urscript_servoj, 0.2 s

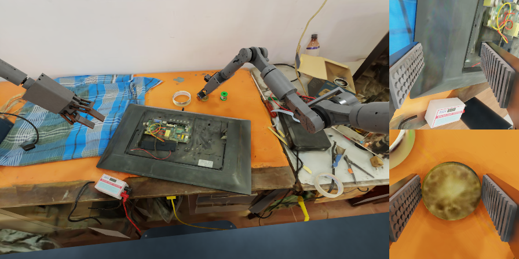R joints -44 90 88 -58 32 69 -22, 730 -119 21, 39 33 -86, 64 -77 -1, 53. L joints 40 54 -61 -82 -96 82 -38, 511 297 129, -6 -59 -81, -3 -81 59, 51. Torso joints 26. Base. Head -6 53. Camera 61 -5 634, 60 -7 -80, -10 -100 1
servoj([-0.7707, 1.5654, 1.5392, -1.0067, 0.5553, 1.2107, -0.3923]) # right
rq_move(87) # right
servoj([0.6982, 0.9500, -1.0608, -1.4355, -1.6815, 1.4363, -0.6583]) # left
rq_move(94) # left
set_torso([0.026])
set_base([0.000, 0.000, 0.0000])
set_head([-0.0991, 0.9196])

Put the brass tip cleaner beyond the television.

servoj([-0.7692, 1.5660, 1.5396, -0.9993, 0.5577, 1.2055, -0.3975]) # right
rq_move(98) # right
rq_move(86) # left
set_head([-0.0993, 0.9180])
